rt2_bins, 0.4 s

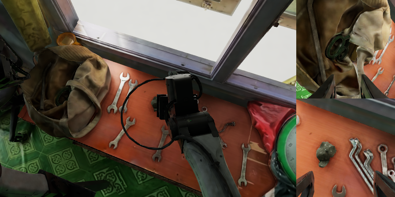R 381 -22 153, 51 19 -84, 35 -94 0, 67. L 275 422 212, 40 -25 -88, 51 -74 44, 29. Camera 147 -20 767, 33 12 -94, 34 -94 0

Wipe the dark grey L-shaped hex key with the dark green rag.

0 128 128 128 128 128 128 79 128 128 128 129 127 129 177
